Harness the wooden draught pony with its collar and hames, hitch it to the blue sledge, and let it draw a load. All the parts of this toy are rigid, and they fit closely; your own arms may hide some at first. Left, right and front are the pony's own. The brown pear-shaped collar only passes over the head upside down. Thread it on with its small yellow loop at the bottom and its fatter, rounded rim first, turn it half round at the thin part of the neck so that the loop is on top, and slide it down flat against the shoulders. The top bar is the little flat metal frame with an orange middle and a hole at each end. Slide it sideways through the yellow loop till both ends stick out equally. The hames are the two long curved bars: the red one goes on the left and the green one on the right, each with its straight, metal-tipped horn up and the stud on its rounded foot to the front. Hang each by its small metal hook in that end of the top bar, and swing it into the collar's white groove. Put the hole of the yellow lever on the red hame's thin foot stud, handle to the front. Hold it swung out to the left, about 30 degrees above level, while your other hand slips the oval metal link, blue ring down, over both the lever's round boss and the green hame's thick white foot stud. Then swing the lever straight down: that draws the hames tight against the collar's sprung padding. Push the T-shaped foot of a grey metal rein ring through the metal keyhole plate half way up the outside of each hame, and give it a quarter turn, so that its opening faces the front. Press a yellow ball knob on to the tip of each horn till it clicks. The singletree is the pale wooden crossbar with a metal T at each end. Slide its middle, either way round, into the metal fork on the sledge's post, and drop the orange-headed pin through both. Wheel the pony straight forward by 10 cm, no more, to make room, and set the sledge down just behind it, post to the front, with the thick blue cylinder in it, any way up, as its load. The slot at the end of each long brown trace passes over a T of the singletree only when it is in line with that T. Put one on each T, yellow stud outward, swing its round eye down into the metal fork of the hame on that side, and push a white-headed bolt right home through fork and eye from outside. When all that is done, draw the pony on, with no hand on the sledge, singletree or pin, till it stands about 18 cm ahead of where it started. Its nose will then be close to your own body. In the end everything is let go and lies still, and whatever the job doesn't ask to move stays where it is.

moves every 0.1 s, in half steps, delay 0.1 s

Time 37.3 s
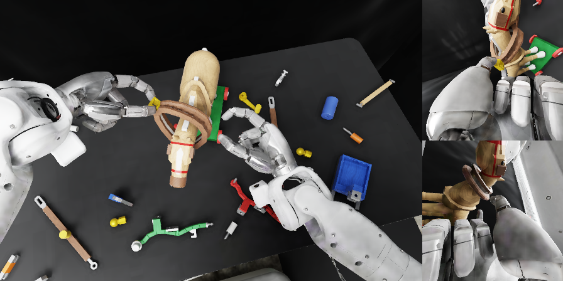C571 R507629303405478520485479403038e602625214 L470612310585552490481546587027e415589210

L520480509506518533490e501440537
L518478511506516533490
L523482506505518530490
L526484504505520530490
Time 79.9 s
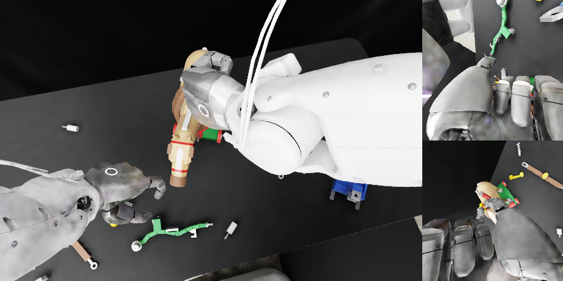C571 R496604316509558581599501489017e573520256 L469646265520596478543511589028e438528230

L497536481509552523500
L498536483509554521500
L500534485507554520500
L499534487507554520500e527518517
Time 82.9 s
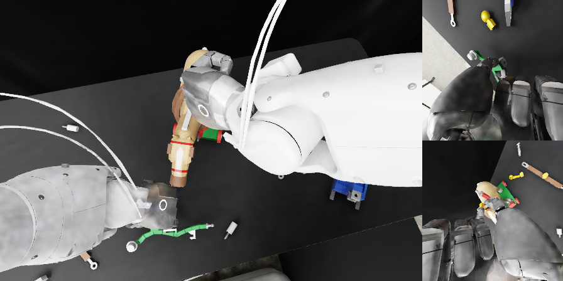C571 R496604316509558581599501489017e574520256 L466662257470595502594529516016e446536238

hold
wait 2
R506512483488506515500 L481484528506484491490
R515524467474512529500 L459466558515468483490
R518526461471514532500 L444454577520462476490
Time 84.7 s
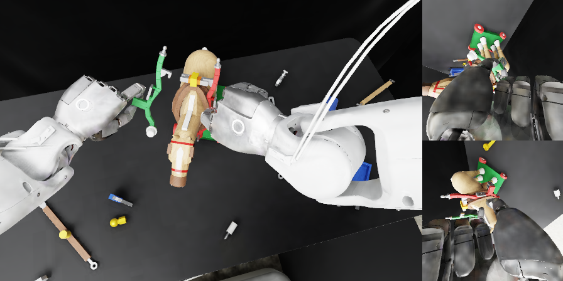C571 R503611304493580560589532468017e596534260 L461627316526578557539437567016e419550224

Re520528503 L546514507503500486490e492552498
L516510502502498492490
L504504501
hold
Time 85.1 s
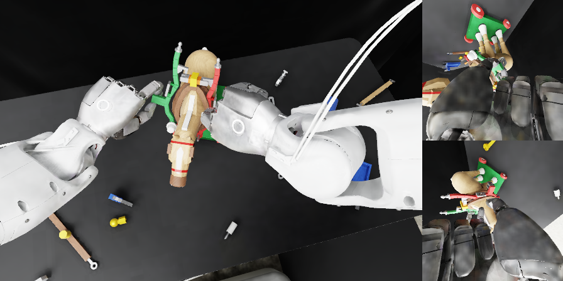C571 R503612304493580560589532468017e598536260 L469628318532574559534432565016e419557225

hold
hold
hold
hold
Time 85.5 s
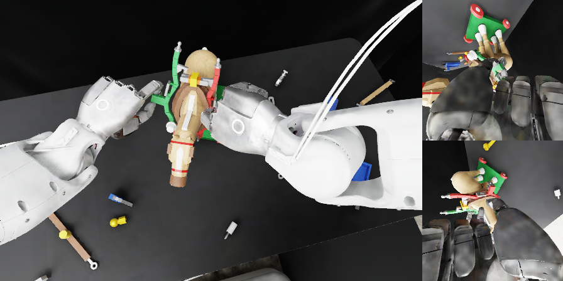C571 R503611304493580560589532468017e598537260 L469628318532573560534432565016e419558225

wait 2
L501506496502502499490
L502512492505504495490
L501510494
L499508496e484528482
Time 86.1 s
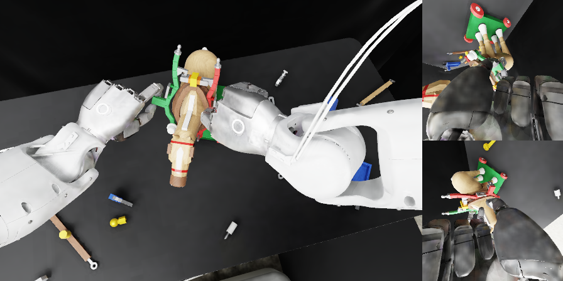C571 R503611304493580560589532468017e598537260 L469630317535571561533430563016e419560225

L499508496e481532479
L494512492
L500510494499498498490
L503508497498496493490
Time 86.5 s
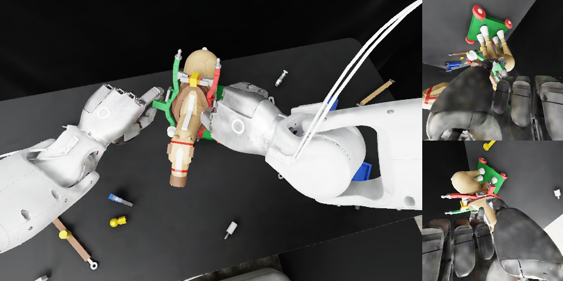C571 R503611304493580560589532468017e598537260 L469631316535571561533430563016e417564222

L505506497498498493490e489526485
L505504495500496494490e486530480
L501508494498494493490
L503506497498496493490
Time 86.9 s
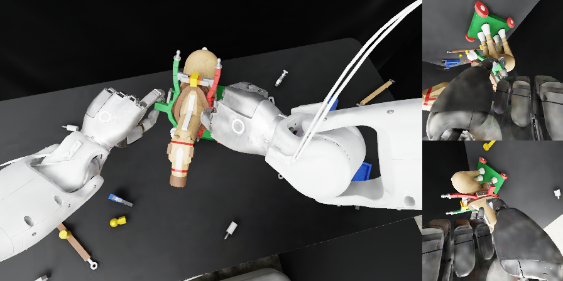C571 R503611304493580560589532468017e598537260 L470632315537570561528429565016e415568220

L505504497500498494490
L505504497500496494490e493522486
L505504497500496494490e492526483
L503506497498496493490
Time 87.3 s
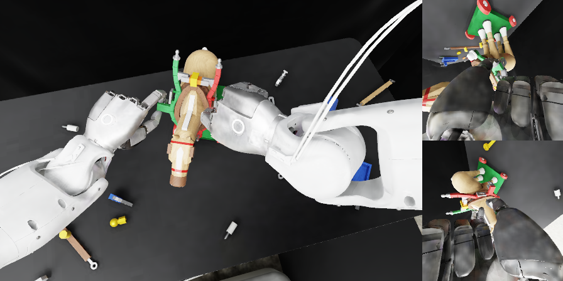C571 R503611304493580560589532468017e598537260 L471633315539568562523428565016e415571219

L503504497498496493490
L505504497500496494490
L505504497500496494490
L505504497498496493490e495524486
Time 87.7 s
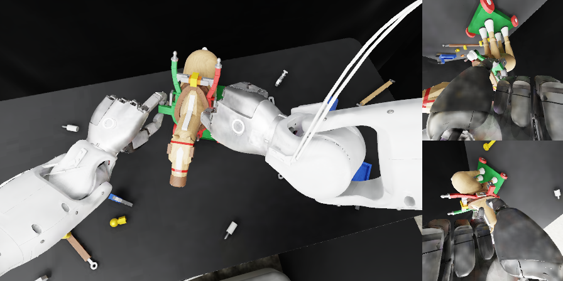C571 R503611304493580560589532468017e598537260 L472634314541567562517427567016e414574217

L505502497498496493490e494528482
L500504498
hold
hold
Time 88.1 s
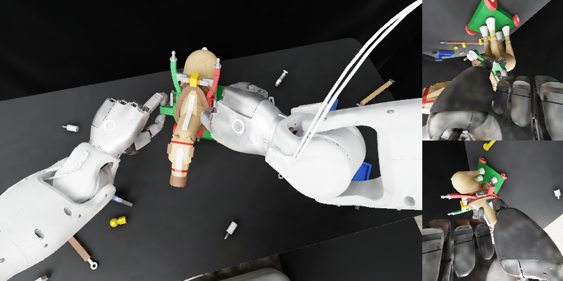C571 R503611304493580560589532468017e598537260 L472634314542566563513427568016e414577215

hold
L500502498500500500516
L500502498500500500516
L500500500500500500512
hold
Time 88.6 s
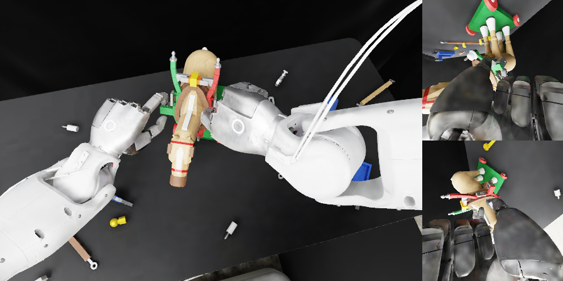C571 R503611304493580560589532468017e598537260 L472634314542566563513427568026e414577215

hold
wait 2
L494490490
L488480483
L478470474
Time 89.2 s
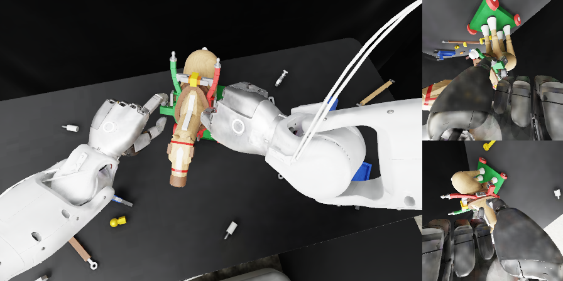C571 R503611304493580560589532468017e598537260 L472633312542566562513427568026e413576214

L475464467
L482478483
L492494498e493506486
Le498510491
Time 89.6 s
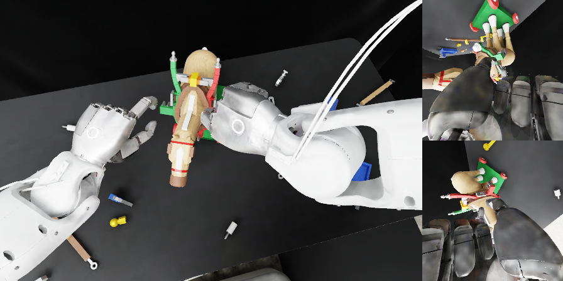C571 R503611304493580560589532468017e598537260 L468627308542566563513427567026e408573208

L500504498
hold
hold
hold
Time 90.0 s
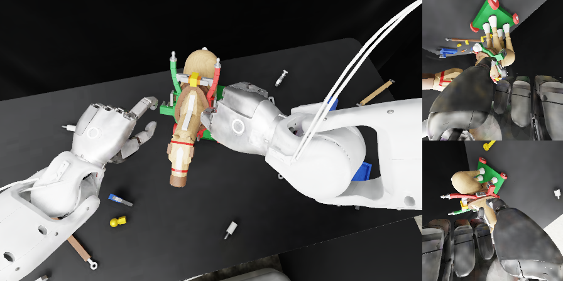C571 R503611304493580560589532468017e598537260 L468628308542566563513428568026e408574208

hold
hold
hold
hold
R507508506483516512511
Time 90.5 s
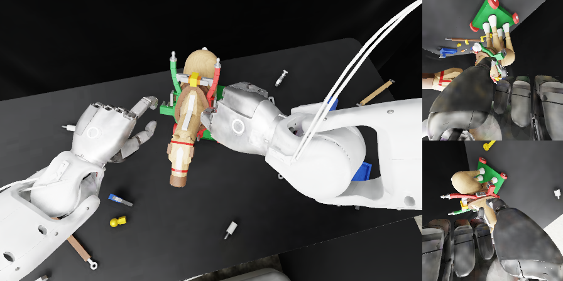C571 R503611304493580560589532468017e599538260 L468627308542566563513427568026e408574208

R514516512464530522511
R515518512461532525506
R514518510461532525500
R514518510461534525500
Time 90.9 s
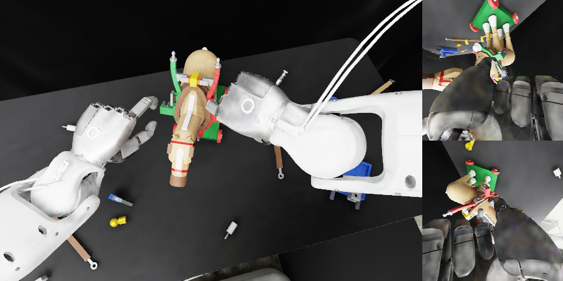C571 R506615307490591540575533442027e603543260 L468627308542566563513427568026e408574208

R514518510463534526500e526542496
R514520512462534528500e526540496
R516522510460534527500
R512518509463532526500
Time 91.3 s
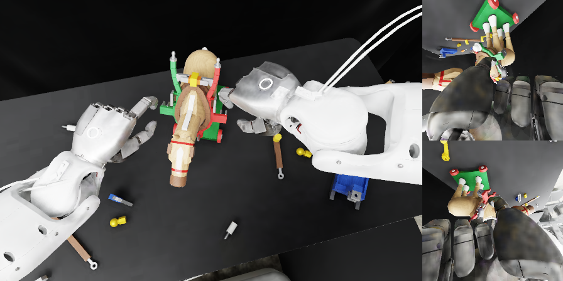C571 R511619311478596515550525417027e607550259 L468627308542566563513427568026e408574208

R512520509463534526500
R512520509463534526500
R512520511463534526500
R510522511463536526500
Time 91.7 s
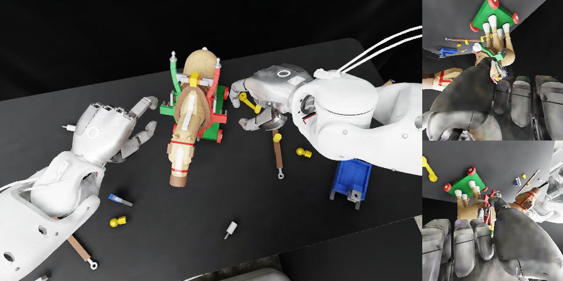C571 R515625314460592495523505403027e611556258 L468627308542566563513427568026e408574208

R510522509463536526500
R512522509463536526500e505514497
R512522511465534526500e502510499
R508520510465534526500
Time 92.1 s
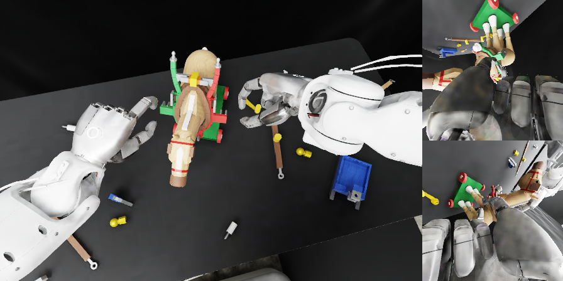C571 R519631315440578484498479402027e612561258 L468627308542566563513427568026e408574208

R508522508463536524500
R510524509463536524500
R510524511463536524500
R510524511463536524500
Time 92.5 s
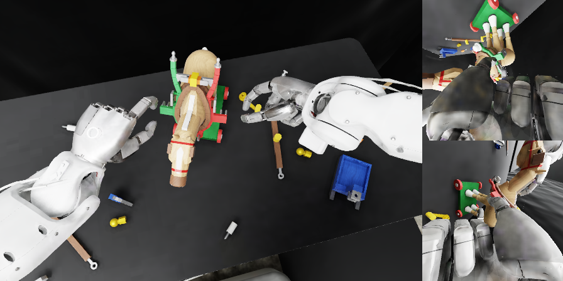C571 R521637316422560483480450416027e613566257 L468627308542566563513427568026e408574208

R510524509461536523500e498514500
R508526508461536523500e498510500
R508522510463536524500
R508524508463536524500
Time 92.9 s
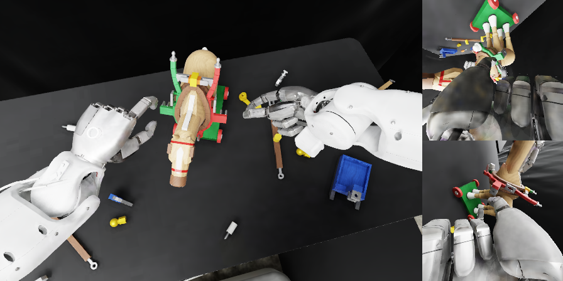C571 R523643317409541492471424441027e613571256 L468627308542566563513427568026e408574208

R510524509463536524500
R510526509461536523500
R510526509462536521500
R509526506462534521500e496514499
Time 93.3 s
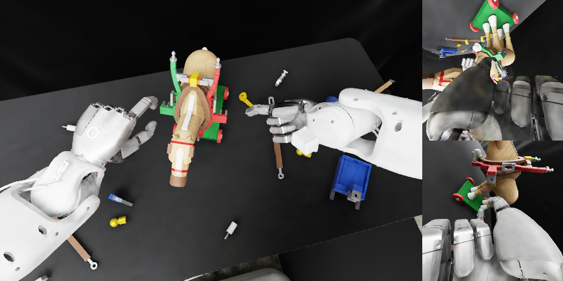C571 R524649317403523509475407474027e614577254 L468627308542566563513427568026e408574208

R508526508461534523500e496514499
R508522510463534524500
R511526507461536523500
R511528507459536523500
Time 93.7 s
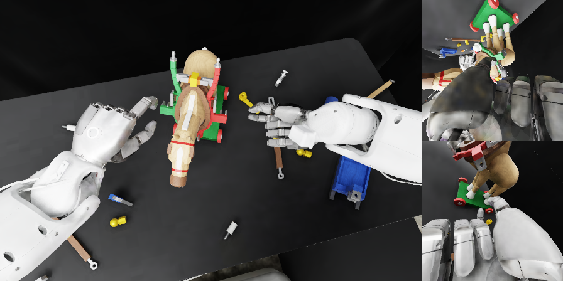C571 R525654317405512530490401508027e613581253 L468627308542566563513427568026e408574208

R510528509461534523500
R511526507461532523500
R511526507461532523500
R513526507461534523500
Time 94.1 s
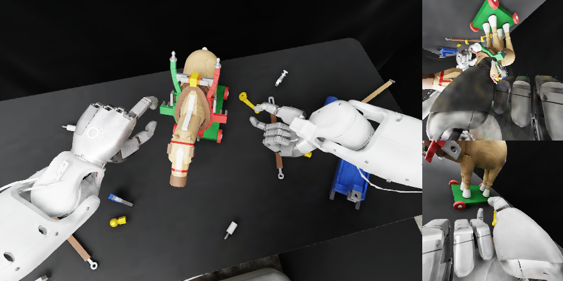C571 R526659318415507552514408536027e613587251 L468627308542566563513427568026e408574208

R511526505461534525500
R513526507461532525500e493516496
R513526507461532525500e493516496
R512524509463532526500
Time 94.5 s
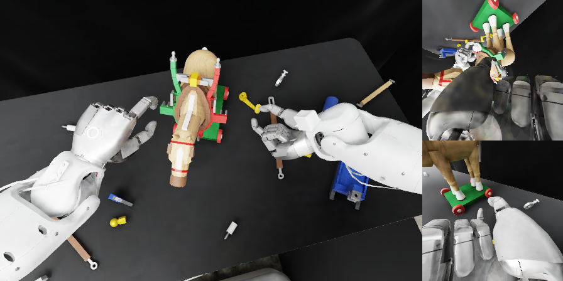C571 R528662320429510570542427554027e612592250 L468627308542566563513427568026e408574208

R513528507462532528500
R511526505462532528500
R513526505462532528500
R515524508462532530500
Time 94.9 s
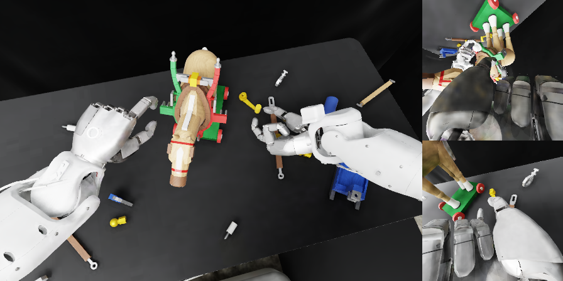C571 R530666322445519582569456557027e610597247 L468627308542566563513427568026e408574208

R513524507464532530500
R511522507465532530500
R511522507465530530500
R505512503481516518500
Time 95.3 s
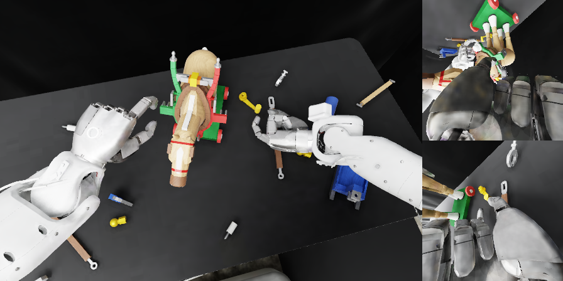C571 R532669325461532586589489545027e608602245 L468627308542566563513427568026e408574208

R498504500495502503500
hold
hold
hold
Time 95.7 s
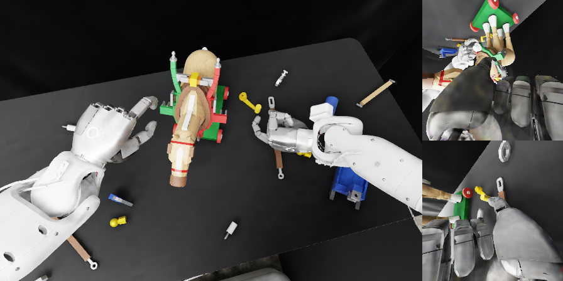C571 R532670326463535586591495542027e607603245 L468627308542566563513427568026e408574208

hold
R493504513
R487510528
R481508528501500502495
R484508523501500502495
R487506517
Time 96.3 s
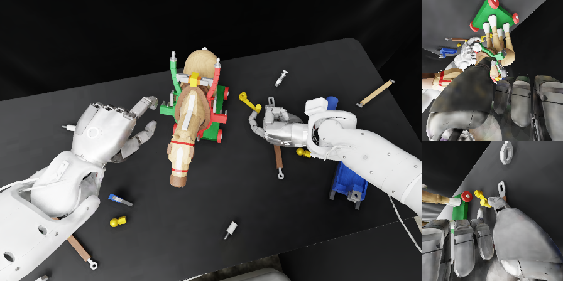C571 R530672331463534586591495541026e601604248 L468627308542566563513427568027e408574208

R488504514
R494502507500500500477
R496498501500500500477
R500500500500500500489
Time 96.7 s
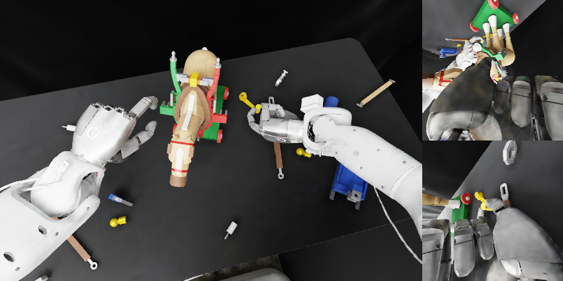C571 R529673333463534586591495541013e597605249 L468627308542566563513427568027e408574208

R502500500500500500489
R500500500500500500489
R500482500
R500466500
R503450503
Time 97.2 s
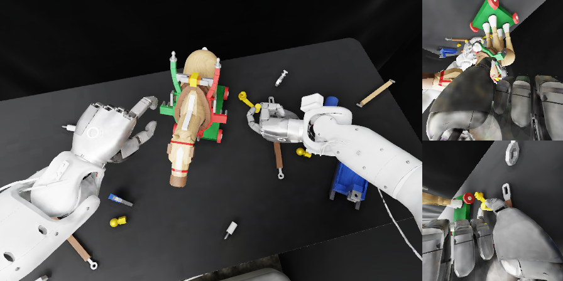C571 R528670333463534586591495541013e599604249 L468627308542566563513427568027e408574208

R503440503e538488489
R506464501e523496489
R505496497
hold
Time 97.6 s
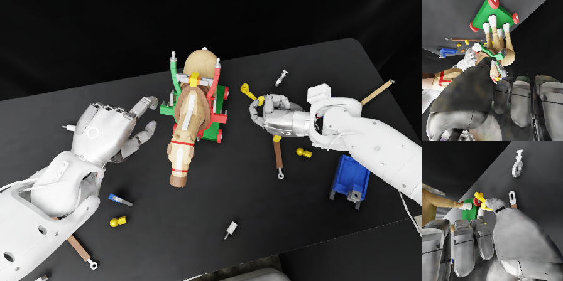C571 R529661333463534586591495541014e605602247 L468627308542566563513427568027e408574208

hold
hold
R490486475509482490490
R480470450516464479490
R482460440518460476490
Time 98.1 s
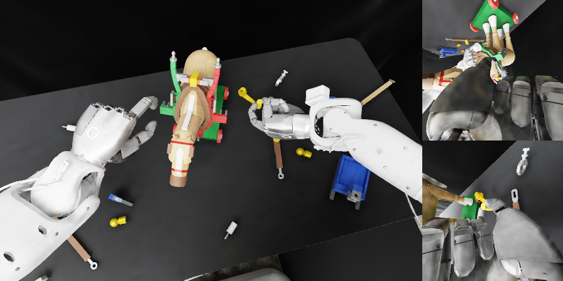C571 R527659329456533584586488550014e607600247 L468627308542566563513427568027e408574208

R483460436520458476490
R484460434522458477490
R482458432524458479490
R481458429524460479490
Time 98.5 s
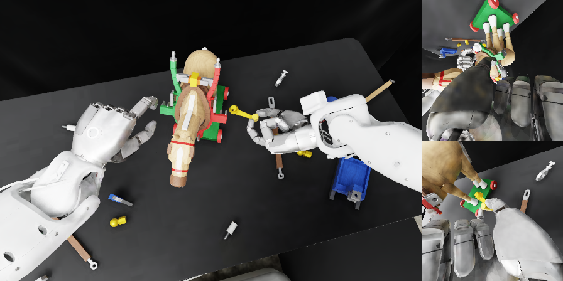C571 R523652313436530571562465570014e615592247 L468627308542566563513427568027e408574208

R479456429524460479490e526452504
R475456434526460480490e518450511
R472450439529460483490
R464456448532462481490
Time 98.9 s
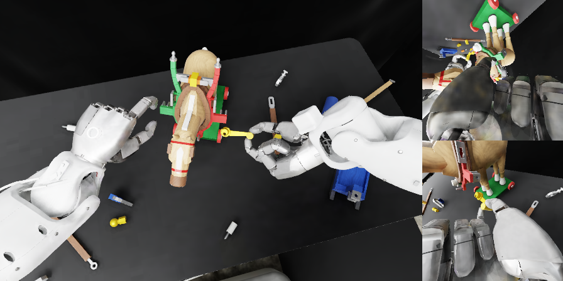C571 R519644297421529554532443576014e619584248 L468627308542566563513427568027e408574208

R457462456532462481490
R449468475534466482490
R442474492537470483490e460462544
R449484506535476484490e456458545
